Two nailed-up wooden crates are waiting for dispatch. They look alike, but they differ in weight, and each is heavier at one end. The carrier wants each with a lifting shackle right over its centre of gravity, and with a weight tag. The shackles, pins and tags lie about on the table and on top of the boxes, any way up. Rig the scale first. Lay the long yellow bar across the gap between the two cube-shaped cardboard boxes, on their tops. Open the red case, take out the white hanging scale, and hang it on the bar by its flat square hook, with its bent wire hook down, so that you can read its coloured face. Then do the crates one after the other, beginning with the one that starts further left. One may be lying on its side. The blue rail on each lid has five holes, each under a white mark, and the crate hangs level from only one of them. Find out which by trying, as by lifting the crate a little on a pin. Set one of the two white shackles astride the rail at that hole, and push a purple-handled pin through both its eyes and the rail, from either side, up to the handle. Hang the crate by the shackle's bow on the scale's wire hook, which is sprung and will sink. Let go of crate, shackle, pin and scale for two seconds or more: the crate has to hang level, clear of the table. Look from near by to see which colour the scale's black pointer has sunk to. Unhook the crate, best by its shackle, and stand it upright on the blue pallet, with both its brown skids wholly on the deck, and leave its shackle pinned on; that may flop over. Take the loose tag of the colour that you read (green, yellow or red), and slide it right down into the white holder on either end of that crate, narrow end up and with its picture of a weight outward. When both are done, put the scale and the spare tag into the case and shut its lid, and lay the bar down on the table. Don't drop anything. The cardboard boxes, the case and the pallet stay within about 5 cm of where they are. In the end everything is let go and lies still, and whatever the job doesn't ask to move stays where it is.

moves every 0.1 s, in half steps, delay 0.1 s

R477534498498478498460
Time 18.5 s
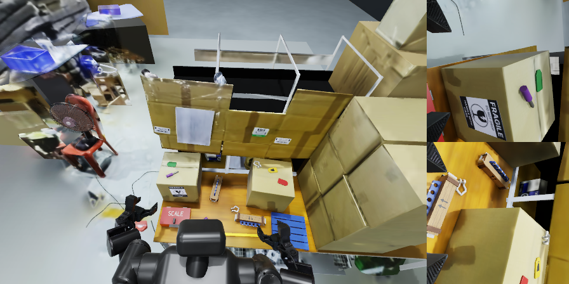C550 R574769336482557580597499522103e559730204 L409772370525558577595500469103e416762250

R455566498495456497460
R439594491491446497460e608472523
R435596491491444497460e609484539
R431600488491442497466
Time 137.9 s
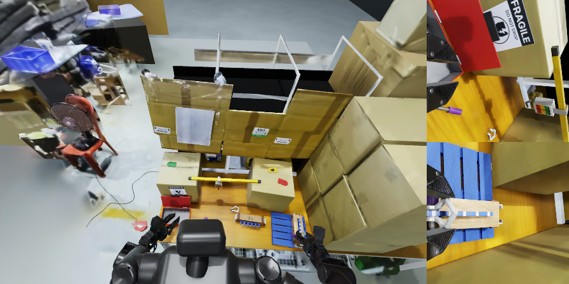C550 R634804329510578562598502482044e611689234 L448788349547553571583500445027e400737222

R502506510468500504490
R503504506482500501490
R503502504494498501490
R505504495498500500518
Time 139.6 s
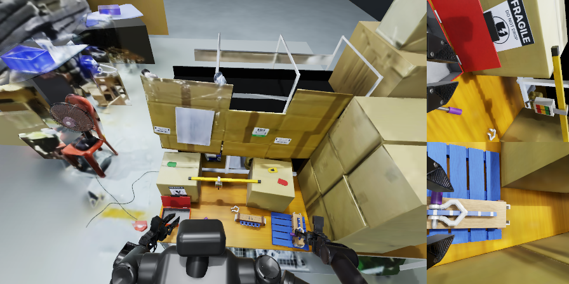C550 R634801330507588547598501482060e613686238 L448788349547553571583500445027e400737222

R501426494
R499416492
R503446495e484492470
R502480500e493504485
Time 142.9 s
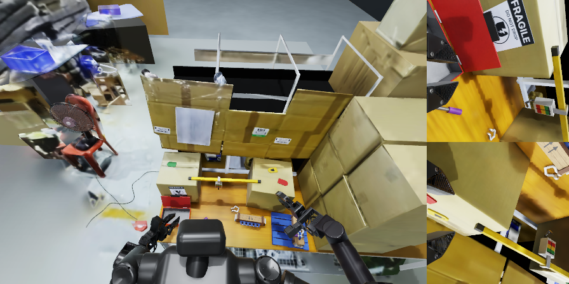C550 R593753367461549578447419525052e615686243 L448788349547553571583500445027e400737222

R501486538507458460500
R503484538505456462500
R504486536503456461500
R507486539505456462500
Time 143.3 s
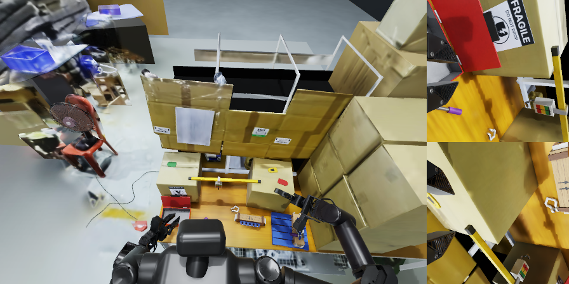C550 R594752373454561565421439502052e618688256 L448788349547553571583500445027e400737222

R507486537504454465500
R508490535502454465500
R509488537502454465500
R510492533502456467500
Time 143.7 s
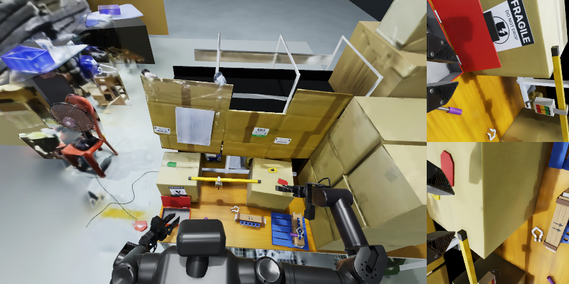C550 R597752379453573550411462473052e619689272 L448788349547553571583500445027e400737222

R509492529501456471500
R513498526499454472500
R515502526499454472500
R517504525499450472500
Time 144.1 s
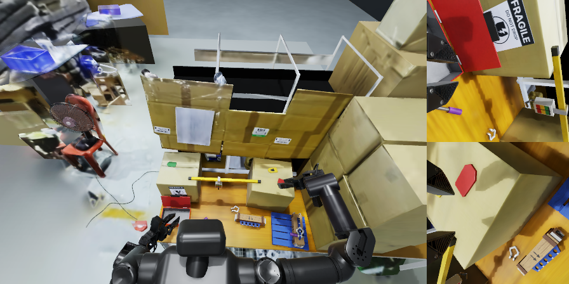C550 R601751384457583536419482444052e617690284 L448788349547553571583500445027e400737222

R523506524499450472500
R527508524499450474500
R532510521497450474500
R534510518498460480500
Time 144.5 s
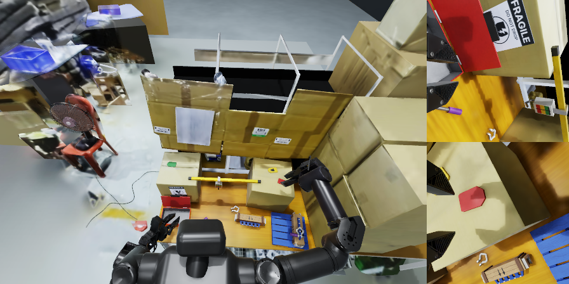C550 R606752389465591521442497418052e615690293 L448788349547553571583500445027e400737222

R532510519499466484500
R520506511499482492500e490488522
R505502503e496486511
R504498501
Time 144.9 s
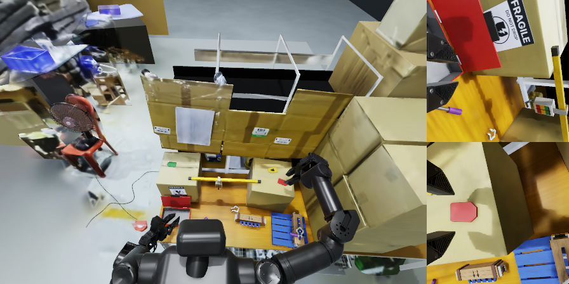C550 R611754391470594514459500409052e612690299 L448788349547553571583500445027e400737222

hold
hold
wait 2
R496520503
R494540503
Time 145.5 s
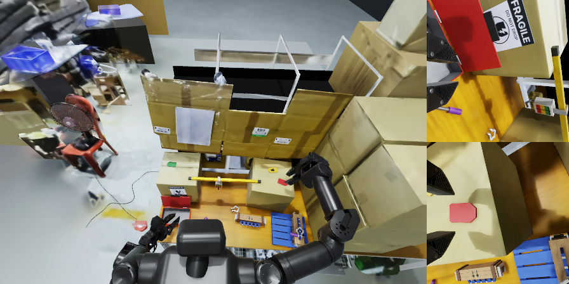C550 R611754392470594514459501409052e612689299 L448788349547553571583500445027e400737222

R498546498
R499540496
R500534498
R499532496
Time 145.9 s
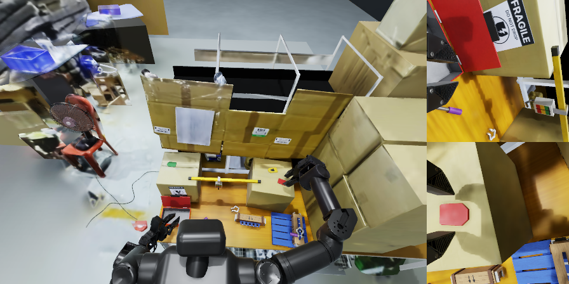C550 R611761392470594514459501409052e612691300 L448788349547553571583500445027e400737222

R499520496
R499510496
R500504498498500500460
R500504498498500500460e498492502
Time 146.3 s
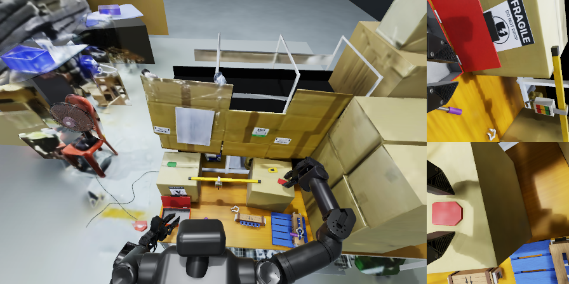C550 R611764392470594514459501409048e612692300 L448788349547553571583500445027e400737222

R500502498500500500460
R502502498500500498466
R502502498500500498466
R502502498500500500466
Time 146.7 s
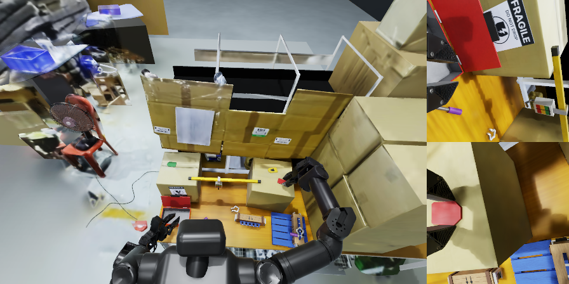C550 R611764392470594514459501409035e612691300 L448788349547553571583500445027e400737222

R502476498
R502450498
R502458502
R500482502
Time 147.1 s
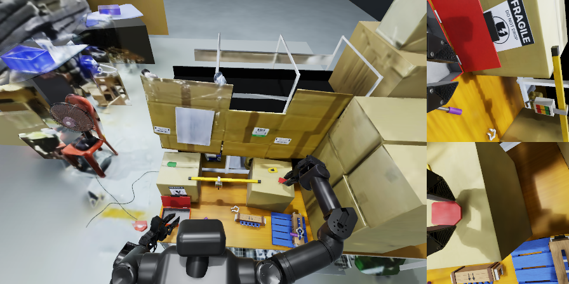C550 R611759392470594514459500409035e612689300 L448788349547553571583500445027e400737222

hold
hold
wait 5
R496488456492522501490
R490480412487544504490
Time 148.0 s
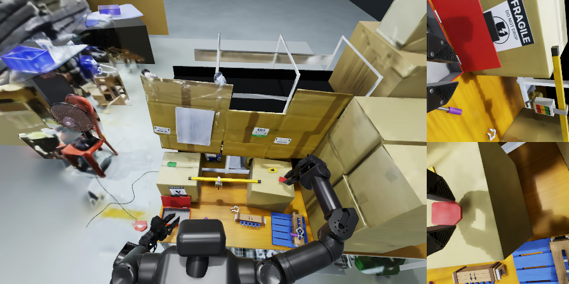C550 R611758390471595514456499410035e613689298 L448788349547553571583500445027e400737222

R489476404489552508490
R490478412492554510490
R494480420496556511490
R496480423498556511490
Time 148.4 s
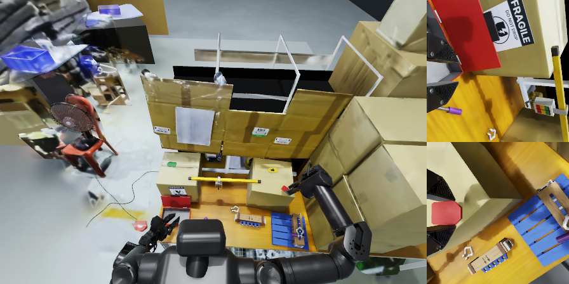C550 R609755372471594517426489434035e617688283 L448788349547553571583500445027e400737222

R501484429502554514490
R503484436507552515490
R508488442509550515490
R507488450511546516490
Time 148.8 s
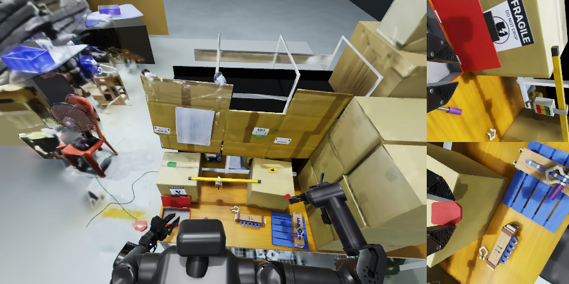C550 R609753359470591528409481463035e619689270 L448788349547553571583500445027e400737222

R512490453514546520490
R514494453516548523490
R514498455519550527490
R515502457520548531490
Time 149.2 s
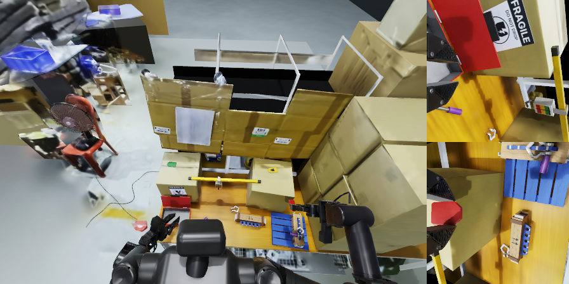C550 R609750348470582549405468495035e616696249 L448788349547553571583500445027e400737222

R515506461521544535490
R516510463521544537490e446532402
R515512469519542539490e444530415
R516520467515538540490
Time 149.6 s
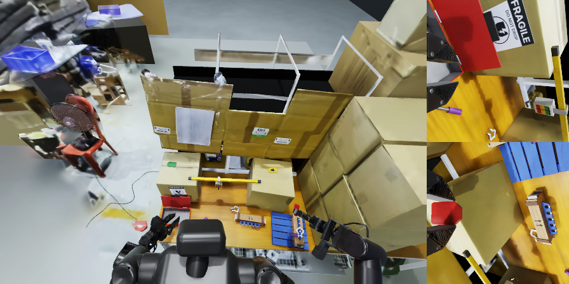C550 R612750342469564570419444516035e607705229 L448788349547553571583500445027e400737222

R516518475518536543490
R517516481521536547490
R518520485519534547490
R518522489517532548490
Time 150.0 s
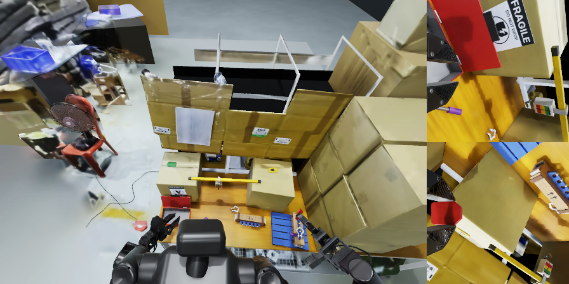C550 R614753337471545585446420524035e597713218 L448788349547553571583500445027e400737222

R519522492515530550490
R519524494514530552490
R520528496512530553490
R520532498510528553490
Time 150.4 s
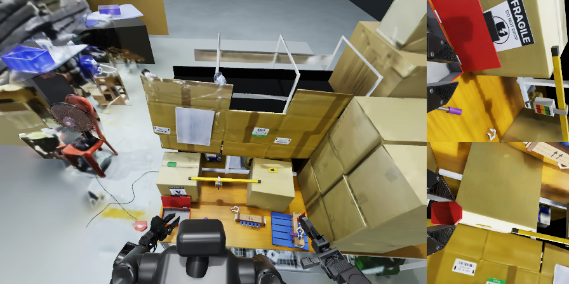C550 R618756336478525594483404521035e590720215 L448788349547553571583500445027e400737222

R519534503510526553490
R519534505507526552490
R517536505504524554490e490514502
R518536507504524554490e494512501
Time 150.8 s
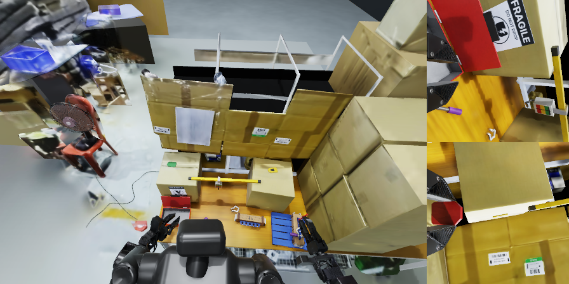C550 R622760337489511599524404513035e587725215 L448788349547553571583500445027e400737222

R516542509500522555490
R514542512500522555490
R515542514498522555490
R511540516496520556490
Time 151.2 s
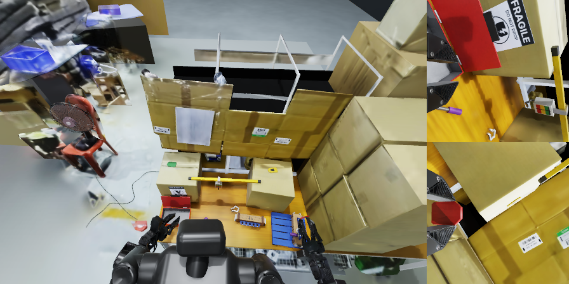C550 R626765339501507600556418505035e585727216 L448788349547553571583500445027e400737222

R510540521495518554490
R510542523494520554490
R511542525492520554490
R509538525492518554490
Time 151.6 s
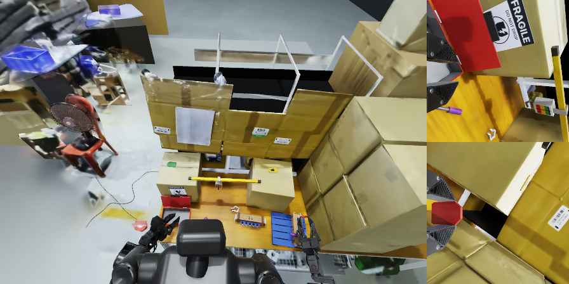C550 R631774343515514598587451494035e584728216 L448788349547553571583500445027e400737222

R509542529492516554490
R510542533490516555490
R516552546489514549490
R522560555489510541490e524536553
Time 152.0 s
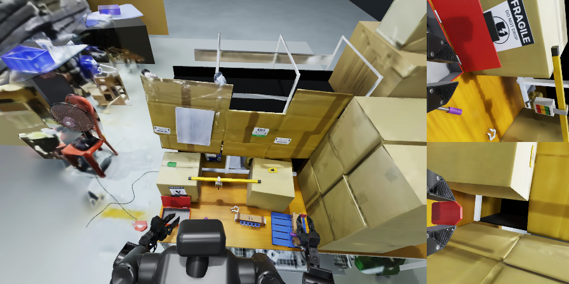C550 R634783348520528594598487483035e586730219 L448788349547553571583500445027e400737222

R527564560494504521490e518550566
R529560560501502506490
R520556543
R509554525
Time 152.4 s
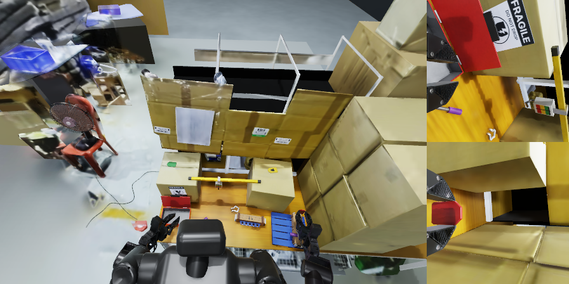C550 R639795358519534592598500479035e589737229 L448788349547553571583500445027e400737222

R504532509
R500514502
hold
hold
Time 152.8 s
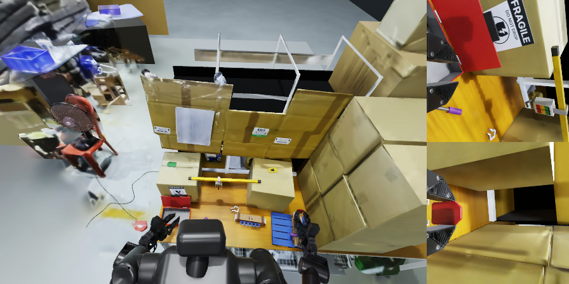C550 R640801360519533592598500479035e589741234 L448788349547553571583500445027e400737222

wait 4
R498502500
R498504500
R498508500
R498508500
R498504500
hold
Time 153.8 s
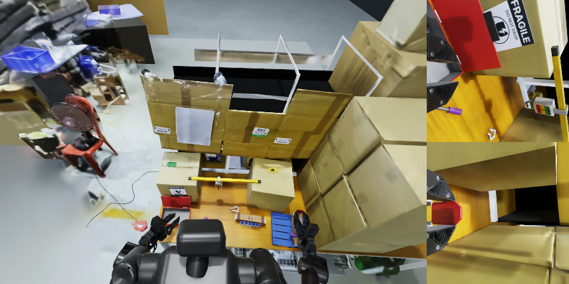C550 R640802360519533592598500480035e589742235 L448788349547553571583500445027e400737222

R500504500
R500508500
R500512500
R500512500
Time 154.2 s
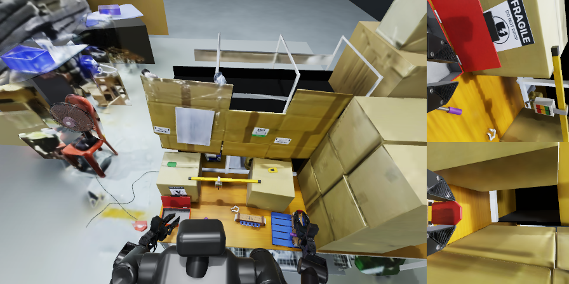C550 R640803360519533592598500480035e588742235 L448788349547553571583500445027e400737222

R500512500
R500512500
R500508500
R500508500
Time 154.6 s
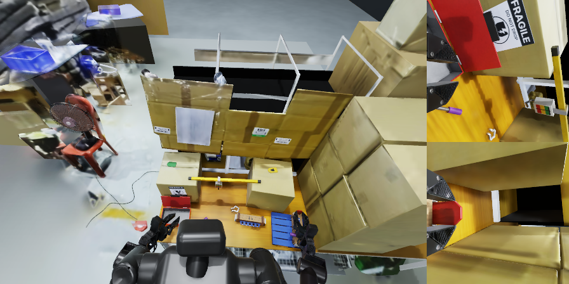C550 R640805360519533592598500480035e588744236 L448788349547553571583500445027e400737222

R500510500
R500512500
R500506500
R500506500
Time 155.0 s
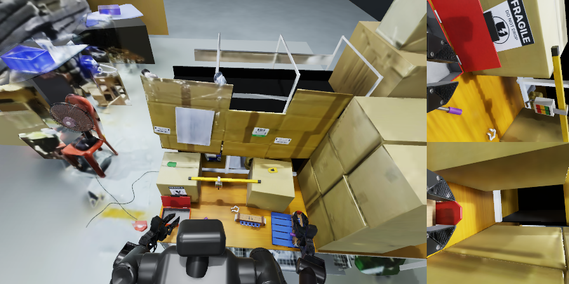C550 R640807360519533592598500480035e587745237 L448788349547553571583500445027e400737222

R500510500
R500512500
R500506500
hold
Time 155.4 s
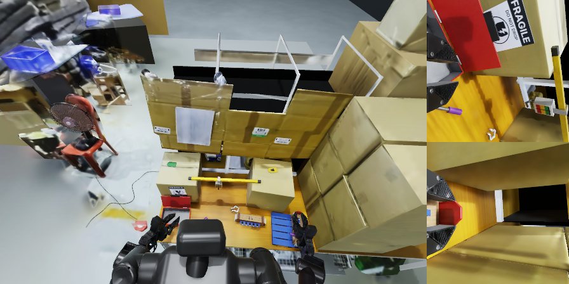C550 R640809360519533592598500480035e587745238 L448788349547553571583500445027e400737222

hold
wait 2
R500500500498500500514
R500500500498500500513
R502500500500500500512
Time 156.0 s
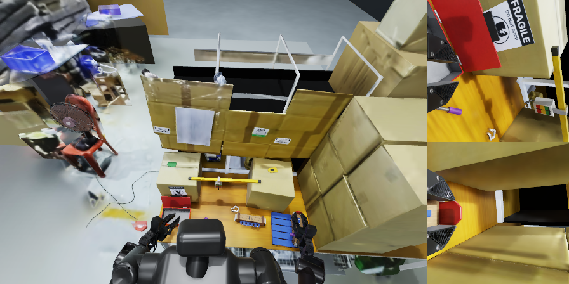C550 R639809360519534592598500480038e587745238 L448788349547553571583500445027e400737222

R502500500500500500505
hold
hold
hold
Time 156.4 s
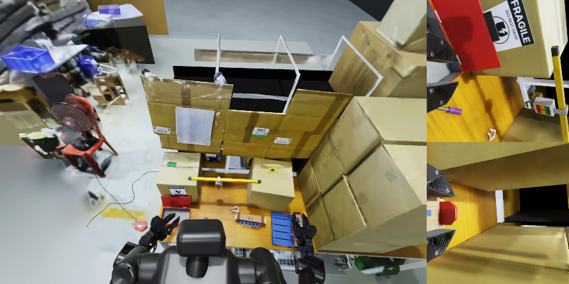C550 R640809360519534592598500480046e587745237 L448788349547553571583500445027e400737222

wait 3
R499480484
R494462467
R494456456
R493458452
R497476470
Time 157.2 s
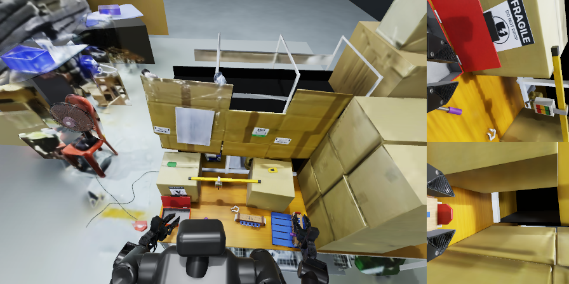C550 R638803356519534592598501480046e587741232 L448788349547553571583500445027e400737222

R501494484
R501502496
hold
hold
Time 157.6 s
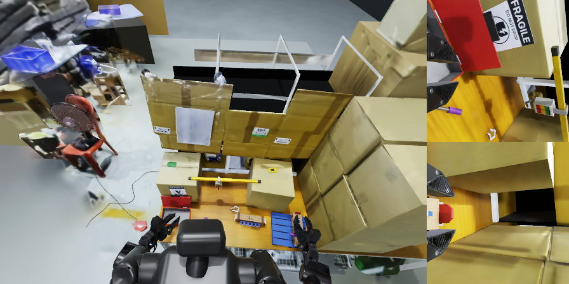C550 R638799353519534592598500480046e588738228 L448788349547553571583500445027e400738222

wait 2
R474504501495478497511 L515486503487506498507
R448504503489458494511 L532472506475514494507
R440506503486448490509 L551466523475524494505
R433508502486448490500 L561482532473528495500
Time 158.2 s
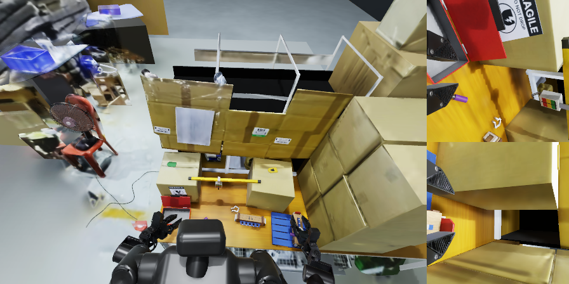C550 R631800353501538593600497500055e592735229 L452788347553561559580488441032e397743231

R429512501486448490500 L572514536476530504500
R421510502486448490500 L577538541480530514500
R419510502486448490500 L577556531484528523500
R413510504486446490500 L573558532489524528500
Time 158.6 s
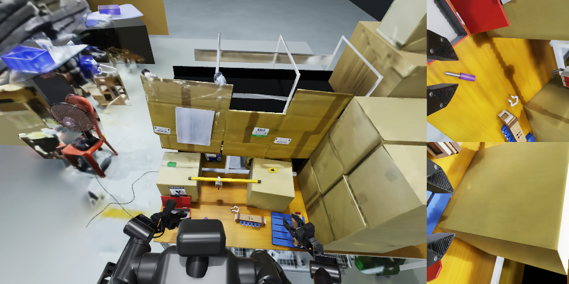C550 R615802353471547583593493537057e600729234 L466795350558574533568478430033e394756262

R410510506488446490500 L568558526492520532500
R408510507488448490500e527492550 L565554523494518534500
R405510505488448490500e524494555 L545560526496514543500e514460676
R402506508488446490500 L546566528495514550500e546458677
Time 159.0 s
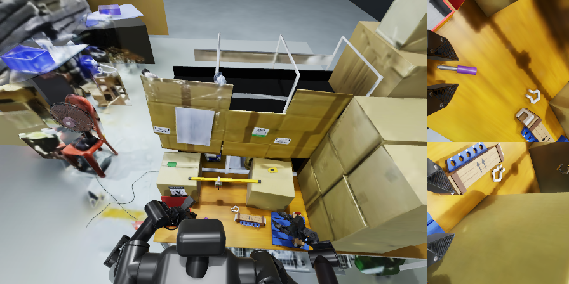C550 R597805353447558562572493569057e606726244 L479807352547586521562485423033e398757289

R402506508488446490500 L542558529497512549500e570460660
R402506508490446490500 L542546529498512545500e590462636
R406506509490450492500 L529522525499508527500e556470587
R410502510490452492500 L516500520501504508500
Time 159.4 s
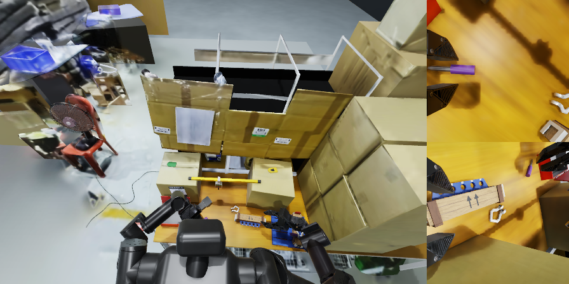C550 R577807353433566533541496591057e610725256 L486818354523596515559498419033e407752313

R425500512493460493500 L498496513
R435496514495468495500 L499500504
R465498510498482498500 Le485482517
R485494509502494500500 Le485482517
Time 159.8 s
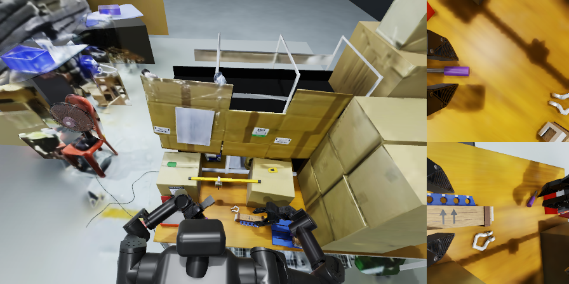C550 R564808353430571511517501599057e609730267 L487818355521597515558500419033e409750317

L493498507
L499498504
hold
hold
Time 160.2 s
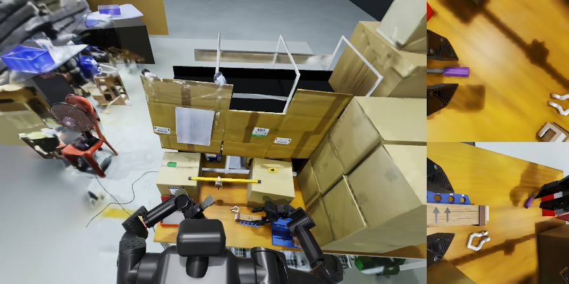C550 R562808354430571511515500599057e608731268 L487818356521597515558500419033e408748319

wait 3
R498518502 L503518504
R495536505 L505538507
R487536504 L504540501
R487526504 L504532499498502500500e491480518
R489522504 L504528499e490476522
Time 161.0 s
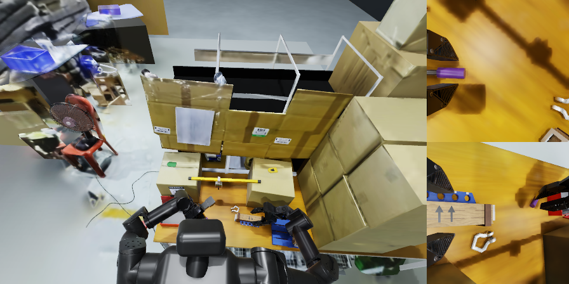C550 R562814355431571511515500599057e606734269 L488824356522596515558500419033e408748319

R491524504 L491526508
R492514501 L495516505
R494504503 L498506500
R496498503500500502460 L500502502500500500467
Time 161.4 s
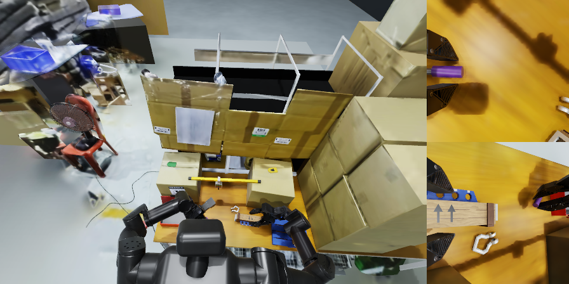C550 R561817355431571510515500599057e604736270 L488828357521597515557500418033e407745321

R498500500500500502460 L500500502500500500467
R498500500500500502460 L500500500500500500477
R498500500500500500463 L500502498500500500484
R498500500500500500463 L498502500500500500484
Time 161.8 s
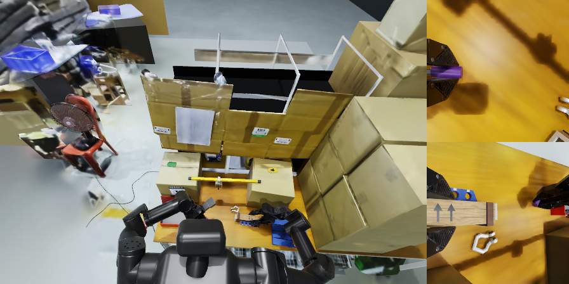C550 R561817355430571511516500599038e604736270 L488828357522596515557500418017e407745321

R498500498500500500462 L500500500500500500484
R498476498 L500476498
R498450500 L500452498
R500458502 L501462504
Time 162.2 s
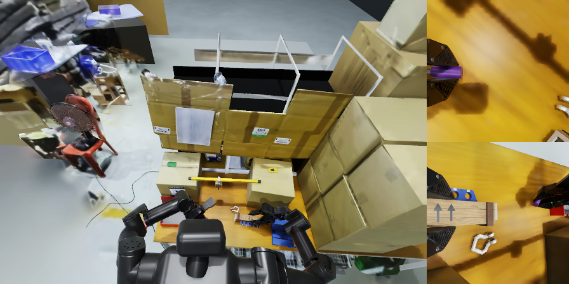C550 R560815355430571511516501599038e605735270 L488825356521597515557500418017e407745322

R500484502 L499486506e496488511
Le496490509
L496500503
hold
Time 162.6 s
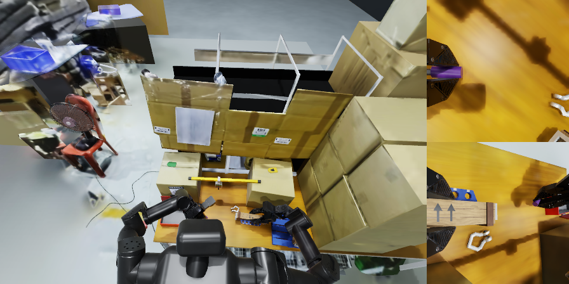C550 R561811355431571511516500599038e607733269 L488822357522596515557500418017e406743323

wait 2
R484492499492510510490 L500498498500516502490
R471486495480520516490 L499500496500532502490
R462486493479524518490 L496498499500540502490
R462486495479524518490 L492496501501540504490e488438545
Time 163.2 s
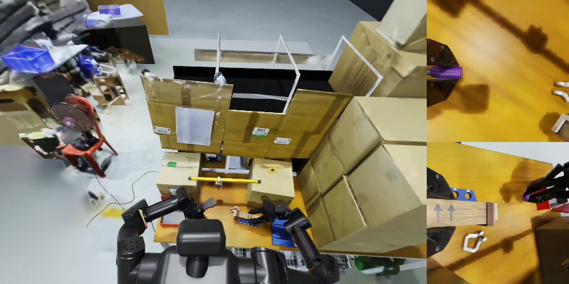C550 R557809355426567512525510596038e606733268 L489822356524597511545499411017e406740326

R462490495479524518490 L491496504503540504490e490434547
R461492497479522518490 L489494508505542503490
R459494497479522518490 L489496504503540504490
R457494500479524518490 L492496501501540504490
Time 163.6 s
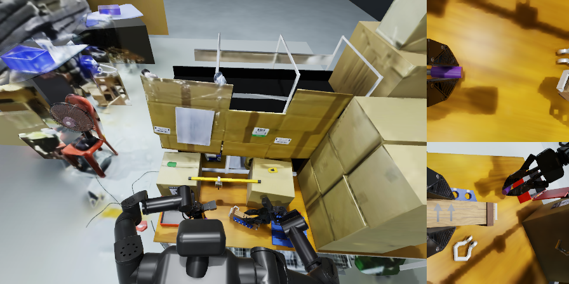C550 R549807354420559515538529588038e605735265 L488822355525597504517500402017e404729334

R457496498479522518490 L492496501501540504490
R457498498477522518490 L492496501502540502490
R458500502477522518490 L494498499502540502490
R456500504479522518490 L489500498501540504490
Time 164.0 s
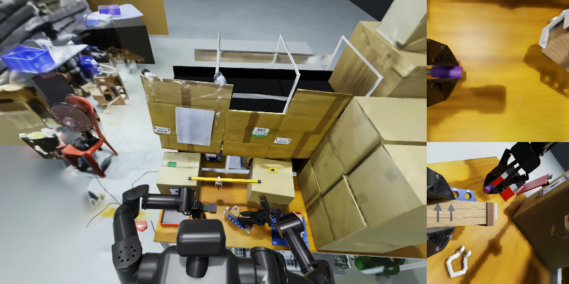C550 R541807354416551520547548574038e602739264 L487822354524597497489500401017e404720339

R456502504479522520490 L492498499501540504490
R456504502477522520490 L492498501500540502490
R458508504475522519490 L492500501500540502490e506480509
R460510505475522519490e458538493 L490500500501538504490e505486507
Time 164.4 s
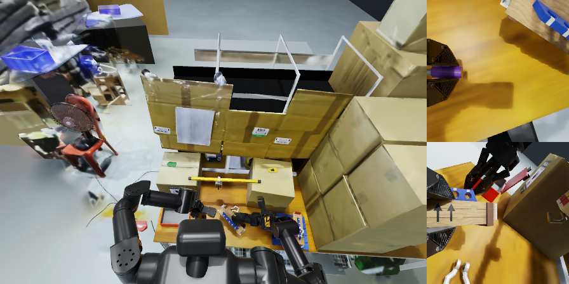C550 R532807355413543526549566557038e597744262 L486822353522597490460499408017e405713342

R461510509477520520490e454540494 L493502495498538502490
R459510511477522520490 L493502497498538502490
R461514511475522519490 L490502502500538502490
R463514511475522521490 L492500499500540502490
